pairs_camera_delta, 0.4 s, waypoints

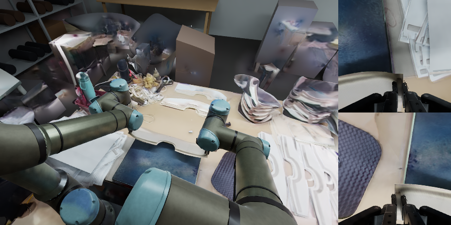R 193 196 844, 0 70 72, -98 -13 13, 9. L -218 95 945, 0 69 72, -89 -33 32, 9. Camera 866, 0 -69 -72

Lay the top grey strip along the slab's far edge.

R: position x=-8 y=+62 z=+29 rotation rx=+0.0 ry=-0.4 rz=-0.4 grip=-9 | L: position x=-15 y=+59 z=+30 rotation rx=+0.4 ry=-0.2 rz=-0.4 grip=-9
